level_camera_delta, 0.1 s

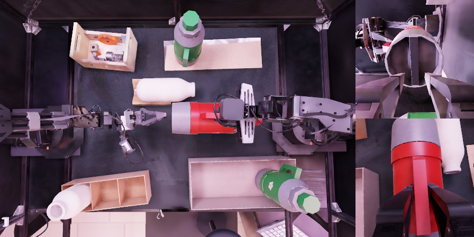R 112 619 49, -64 77 -1, 0 1 100, 15. L -51 684 56, 100 1 2, -1 100 1, 29. Camera 857, 0 100 7, 100 0 0

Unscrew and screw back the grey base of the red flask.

R500500500500500500485 L500503500499500501499
